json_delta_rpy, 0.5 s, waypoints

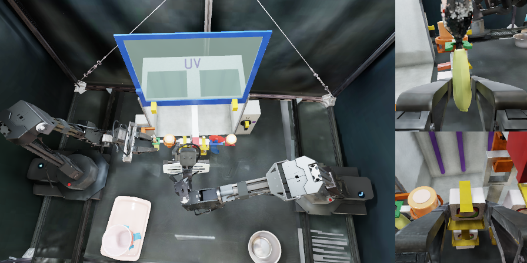R 94 51 198, 94 12 -31, 10 -99 -8, 37. L 108 168 135, -3 -99 -14, -100 4 -8, 20. Camera -192 -4 1000, 39 2 -92, 6 -100 1

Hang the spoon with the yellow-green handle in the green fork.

{"right": {"position": {"x": 0.0, "y": -0.1, "z": -0.1}, "rotation": {"roll": 0.1, "pitch": 0.0, "yaw": 0.0}, "grip": 0.00}, "left": {"position": {"x": -1.7, "y": -1.5, "z": -9.9}, "rotation": {"roll": 2.5, "pitch": -0.1, "yaw": 0.3}, "grip": 0.14}}
